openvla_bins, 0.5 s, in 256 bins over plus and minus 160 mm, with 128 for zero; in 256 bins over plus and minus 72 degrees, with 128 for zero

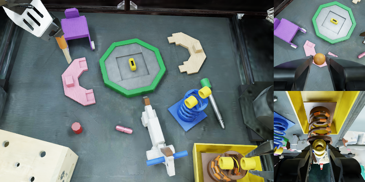R 268 170 538, -67 29 68, -3 91 -42, 28. L -188 -143 535, 33 9 94, 69 66 -30, 19. Camera 699, 5 -44 -90

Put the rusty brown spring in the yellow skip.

129 132 120 126 127 127 0 128 128 128 128 128 128 0
